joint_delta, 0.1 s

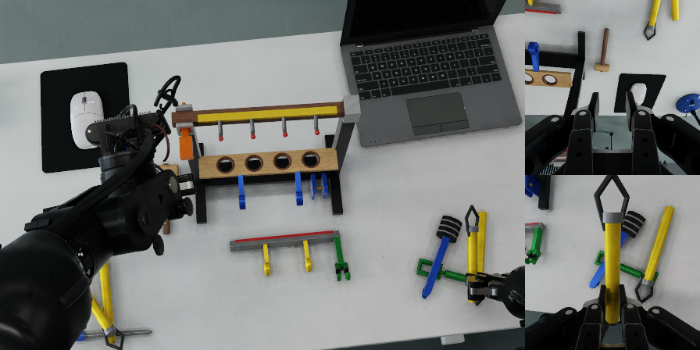R joints 59 -72 -18 112 118 -9 13, 276 -299 114, 35 26 -90, 3 -96 -27, 16. L joints -135 11 60 -95 -15 -20 26, 408 188 280, 29 9 -95, -12 99 6, 31. Camera 93 54 1212, 33 -3 -94, -9 -100 0

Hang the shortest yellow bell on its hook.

R461543497600392699603484 L574475530467469581504501
